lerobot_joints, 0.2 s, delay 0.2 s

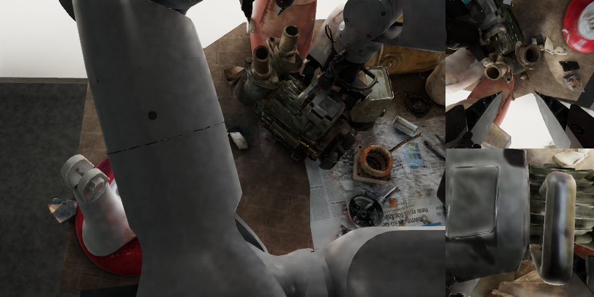R joints 1 -71 -33 -73 25 -2 60, 413 -37 90, -16 14 -98, 70 72 -1, 71. L joints 153 75 -134 -69 -24 -35 -63, 509 107 251, 2 0 -100, -30 95 -1, 55. Camera 2 200 838, 37 -3 -93, 0 -100 3
{"right_j1.pos": 1.3, "right_j2.pos": -71.2, "right_j3.pos": -32.9, "right_j4.pos": -73.0, "right_j5.pos": 25.3, "right_j6.pos": -1.8, "right_j7.pos": 60.1, "right_grip.pos": 86, "left_j1.pos": 153.4, "left_j2.pos": 74.7, "left_j3.pos": -134.2, "left_j4.pos": -68.8, "left_j5.pos": -23.7, "left_j6.pos": -34.9, "left_j7.pos": -62.6, "left_grip.pos": 67}

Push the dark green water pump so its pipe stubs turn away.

{"right_j1.pos": 1.2, "right_j2.pos": -71.8, "right_j3.pos": -32.3, "right_j4.pos": -74.7, "right_j5.pos": 25.7, "right_j6.pos": -0.6, "right_j7.pos": 59.4, "right_grip.pos": 85, "left_j1.pos": 153.4, "left_j2.pos": 74.7, "left_j3.pos": -134.2, "left_j4.pos": -68.8, "left_j5.pos": -23.7, "left_j6.pos": -34.9, "left_j7.pos": -62.6, "left_grip.pos": 65}
